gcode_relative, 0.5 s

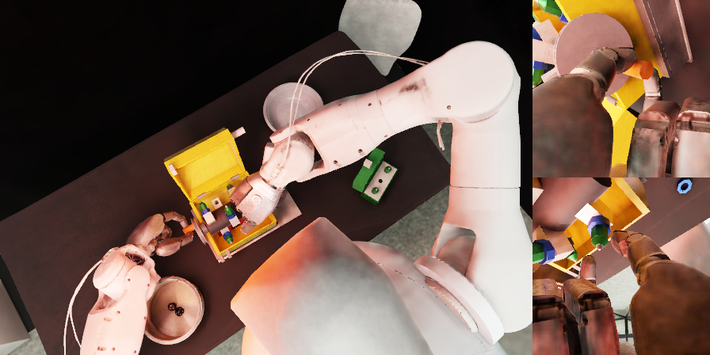R 324 -29 169, 8 10 -99, -12 -99 -11, 26, tips -52 -75 196, -49 -109 197, -28 -77 96, -8 -81 89, 10 -88 81. L 411 120 93, -30 -58 -76, 93 0 -37, 15, tips -49 81 192, -48 104 192, -29 79 95, -10 81 92, 9 87 81. Camera 188 45 1038, 22 -17 -96, -61 -79 0

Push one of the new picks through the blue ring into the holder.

T1 G91 G1 X-0.6 Y0.5 Z6.0 A0.0 B0.0 C0.0 S28.3
T2 G91 G1 X0.0 Y0.0 Z0.0 A0.0 B0.0 C0.0 S0.0
